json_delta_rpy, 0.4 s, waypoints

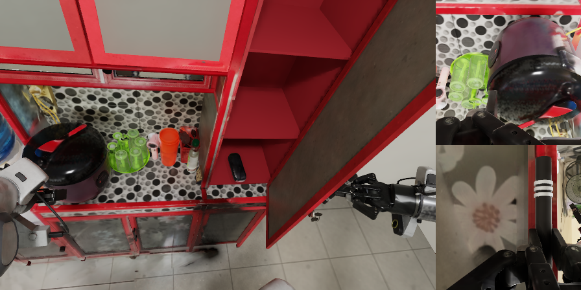R 264 -484 541, 42 82 -40, -89 45 -1, 16. L 351 308 409, 48 2 -87, -1 100 1, 88. Camera -2 -12 1095, 59 -21 -78, -13 -98 17

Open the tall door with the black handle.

{"right": {"position": {"x": -0.5, "y": -27.6, "z": 1.3}, "rotation": {"roll": -1.3, "pitch": 1.0, "yaw": 2.7}, "grip": 0.00}}
